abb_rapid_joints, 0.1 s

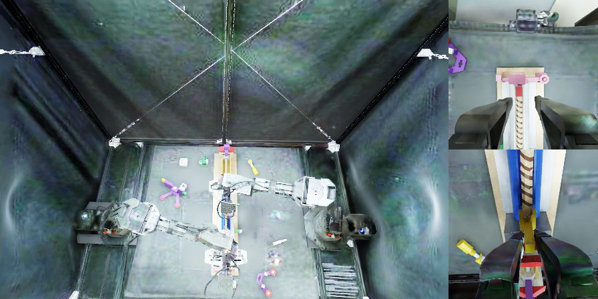R joints -14 23 -10 -8 72 -101, 142 -10 126, 14 0 -99, -1 100 -1, 9. L joints -14 29 -25 -15 82 76, -165 -8 141, -25 2 -97, -1 100 2, 28. Camera -208 17 1216, 45 -1 -89, 2 -100 2
T_ROB_R: MoveAbsJ [-14.0,22.9,-9.7,-7.9,72.2,-100.8], vmax, fine, tool0;
T_ROB_R: g_MoveTo 9.3;
T_ROB_L: MoveAbsJ [-13.9,29.2,-24.8,-14.5,82.2,76.0], vmax, fine, tool0;
T_ROB_L: g_MoveTo 27.9;

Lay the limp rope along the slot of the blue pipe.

T_ROB_R: g_MoveTo 0.0;
T_ROB_L: MoveAbsJ [-13.5,28.2,-26.3,-14.2,83.1,76.0], vmax, fine, tool0;
T_ROB_L: g_MoveTo 28.2;
